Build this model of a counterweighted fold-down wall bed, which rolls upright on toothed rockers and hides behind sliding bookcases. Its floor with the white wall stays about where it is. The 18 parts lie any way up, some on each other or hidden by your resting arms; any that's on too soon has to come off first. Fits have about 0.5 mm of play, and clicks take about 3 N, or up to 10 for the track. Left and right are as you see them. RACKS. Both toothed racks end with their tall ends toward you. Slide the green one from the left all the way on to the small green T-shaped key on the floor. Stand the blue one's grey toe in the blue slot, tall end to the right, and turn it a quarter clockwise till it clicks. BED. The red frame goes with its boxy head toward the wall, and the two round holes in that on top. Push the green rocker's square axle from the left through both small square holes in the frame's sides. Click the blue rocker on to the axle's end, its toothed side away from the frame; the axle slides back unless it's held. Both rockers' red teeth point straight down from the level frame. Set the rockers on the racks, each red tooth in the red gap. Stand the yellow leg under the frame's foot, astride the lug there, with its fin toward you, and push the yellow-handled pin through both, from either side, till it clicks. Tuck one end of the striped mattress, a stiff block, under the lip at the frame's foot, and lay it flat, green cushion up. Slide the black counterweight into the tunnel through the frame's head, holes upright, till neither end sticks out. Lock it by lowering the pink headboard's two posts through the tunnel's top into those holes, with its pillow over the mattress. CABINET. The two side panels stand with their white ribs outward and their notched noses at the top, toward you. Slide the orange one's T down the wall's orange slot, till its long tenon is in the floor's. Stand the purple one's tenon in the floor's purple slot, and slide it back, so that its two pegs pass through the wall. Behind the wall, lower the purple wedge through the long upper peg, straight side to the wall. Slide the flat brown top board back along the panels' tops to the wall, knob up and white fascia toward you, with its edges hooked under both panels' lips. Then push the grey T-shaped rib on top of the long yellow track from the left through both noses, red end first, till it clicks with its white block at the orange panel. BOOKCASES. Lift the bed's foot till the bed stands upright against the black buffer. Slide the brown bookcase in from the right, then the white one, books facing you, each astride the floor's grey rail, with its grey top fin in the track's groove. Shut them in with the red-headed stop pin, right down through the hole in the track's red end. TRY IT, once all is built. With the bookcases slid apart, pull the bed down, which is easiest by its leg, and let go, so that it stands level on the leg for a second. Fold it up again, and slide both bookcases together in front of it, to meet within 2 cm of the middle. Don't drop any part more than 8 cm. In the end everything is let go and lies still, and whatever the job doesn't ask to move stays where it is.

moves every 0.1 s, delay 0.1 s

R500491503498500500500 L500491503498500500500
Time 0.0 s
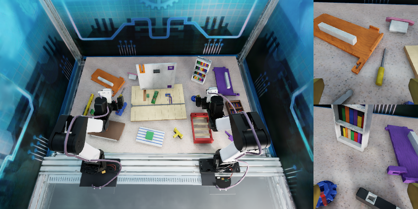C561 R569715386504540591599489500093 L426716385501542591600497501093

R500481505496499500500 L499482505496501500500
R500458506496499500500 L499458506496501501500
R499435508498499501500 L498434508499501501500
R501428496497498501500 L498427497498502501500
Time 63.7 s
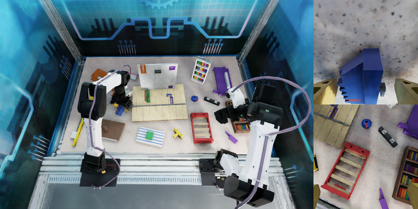C561 R573673340476582552591501542093 L438733372491597476593500464062

L498500499
hold
hold
hold
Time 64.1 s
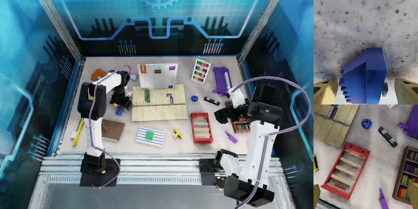C561 R573673340476582552591501542093 L438733372491597476593500464062

L500499500500500500460
L500499500500500500460
L500499500500500500460
L500500500500500500460
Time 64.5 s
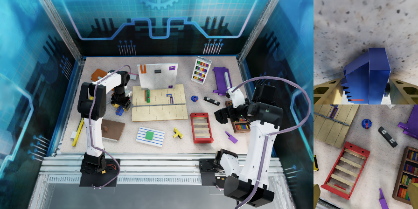C561 R573673340476582552591501542093 L438733372490597476593500464048

L500500500500500500460
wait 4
R496505505500493494494 L500491498499499500490
R492509510499486489494 L500482497499498500490
R480517520500471477484 L505471494499493500490
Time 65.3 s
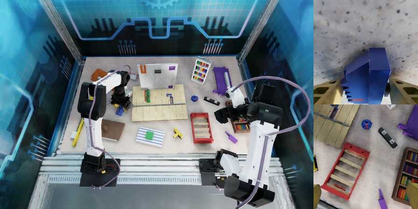C561 R572673341475582552590499544089 L438733372490597476593500464048

R474524529502461466487 L510461492500488499490
R461529535507451457478 L517458482501475499490
R454531538512448451484 L524457472501464499490
R448525533518449450480 L530457461499454499490
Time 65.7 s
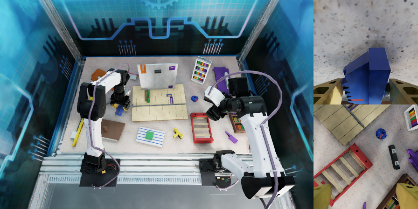C561 R557679347477587543557477579064 L438729370491596474597503478048

R446517530524451452487 L535461453495449498490
R444511520527455457492 L540468455492447496490
R441509512528458460500 L543472460490447494490
R436507499530461464500 L549477473490452489490
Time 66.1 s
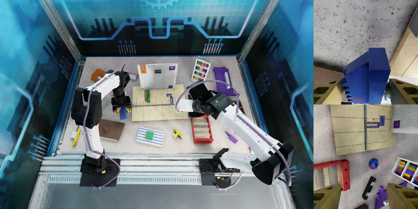C561 R533685351485586549490449586047 L445721359503596470597505524048

R433504490531462466500 L554481483491458484490
R444502485529469472500 L557483493492464480490
R455500485527475477500 L559483500493468478490
R473501490521484483500 L560480504492471476490
